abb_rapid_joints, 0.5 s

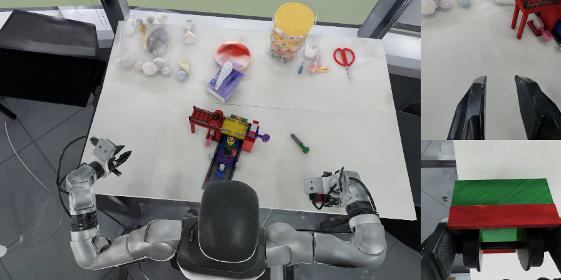R joints -61 -110 73 -10 14 -2 62, 193 -327 80, 3 -1 -100, 100 5 3, 70. L joints 24 67 55 -11 -48 40 -56, 244 311 174, 75 -42 -51, -49 -87 -1, 25. Camera -41 37 993, 39 2 -92, 9 -100 2
T_ROB_R: MoveAbsJ [-60.6,-110.0,73.2,-9.5,14.2,-2.2,62.2], vmax, fine, tool0;
T_ROB_R: g_MoveTo 69.5;
T_ROB_L: MoveAbsJ [23.8,66.6,54.6,-11.2,-48.5,40.1,-56.2], vmax, fine, tool0;
T_ROB_L: g_MoveTo 24.6;

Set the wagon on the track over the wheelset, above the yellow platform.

T_ROB_R: MoveAbsJ [-75.3,-113.2,55.8,-28.0,14.1,7.9,76.0], vmax, fine, tool0;
T_ROB_R: g_MoveTo 53.1;
T_ROB_L: g_MoveTo 24.7;
